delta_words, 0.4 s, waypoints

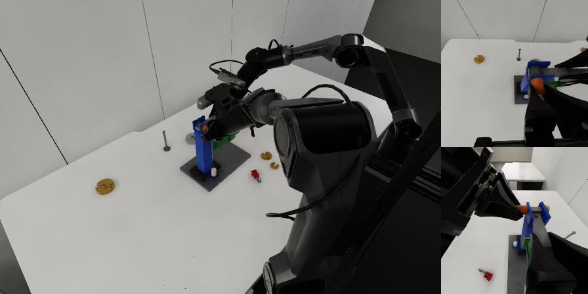R -14 487 632, -61 49 -62, -72 -2 69, 20. L -28 479 559, -52 71 47, 68 1 73, 19. Camera 686, 0 69 72, 100 0 0

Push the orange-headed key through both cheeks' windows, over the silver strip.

R tipaway 0 close 1 L close 1
